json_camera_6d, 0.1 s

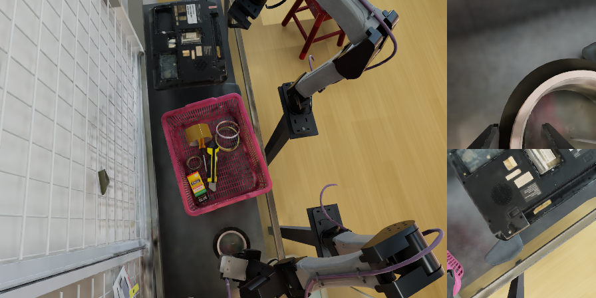R 43 -383 749, -43 3 90, 46 -86 25, 90. L 20 339 815, -66 3 75, 18 -96 20, 24. Camera 928, 0 -27 -96
{"right": {"position": [0.043, -0.383, 0.749], "rotation": [-0.780, -0.517, -0.353, 0.455, -0.856, 0.246], "gripper": 0.090}, "left": {"position": [0.020, 0.339, 0.815], "rotation": [-0.732, -0.267, -0.627, 0.181, -0.963, 0.199], "gripper": 0.024}}

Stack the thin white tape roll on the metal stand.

{"right": {"position": [0.043, -0.382, 0.749], "rotation": [-0.781, -0.516, -0.352, 0.454, -0.856, 0.247], "gripper": 0.090}, "left": {"position": [0.021, 0.338, 0.816], "rotation": [-0.732, -0.269, -0.626, 0.182, -0.963, 0.201], "gripper": 0.026}}
